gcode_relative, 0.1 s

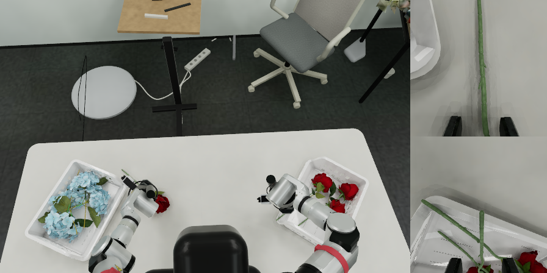R 369 -389 119, 4 -30 -95, 99 -8 7, 36. L 490 276 26, 51 19 -84, 69 -67 27, 35. Camera 44 -10 1417, 46 -2 -89, -4 -100 0

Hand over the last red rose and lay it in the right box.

T2 G91 G1 X0.3 Y0.1 Z-0.9 A0.0 B0.0 C0.0 S31.3
